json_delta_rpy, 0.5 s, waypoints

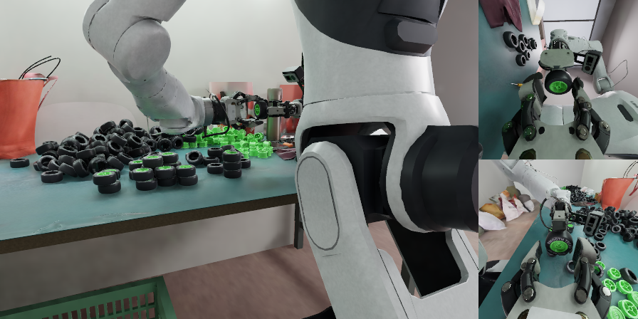R 319 22 178, 0 100 0, 100 0 0, 63. L 322 35 179, 0 -100 0, 0 0 100, 52. Camera -503 471 248, 89 -40 -23, -41 -91 0

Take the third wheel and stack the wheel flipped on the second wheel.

{"right": {"position": {"x": 1.2, "y": 0.7, "z": -0.6}, "rotation": {"roll": -0.1, "pitch": -0.1, "yaw": 0.0}, "grip": 0.29}, "left": {"position": {"x": -0.1, "y": -0.1, "z": 0.0}, "rotation": {"roll": 0.1, "pitch": 0.0, "yaw": 0.0}, "grip": 0.29}}
